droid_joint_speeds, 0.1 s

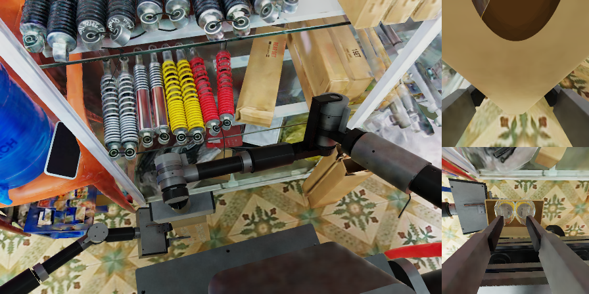R joints -25 109 8 -79 56 101 95, 314 87 381, 13 0 -99, -5 -100 -1, 30. L joints -99 -54 155 -96 -95 32 85, 318 115 183, -4 -88 -48, -100 5 0, 52. Camera 93 44 1210, 44 -11 -89, -24 -97 0

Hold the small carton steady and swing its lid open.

[-0.03, 0.04, -0.04, -0.09, 0.00, 0.05, 0.13, 0.64, 0.00, 0.00, 0.00, 0.00, 0.00, 0.00, 0.00, 0.49]
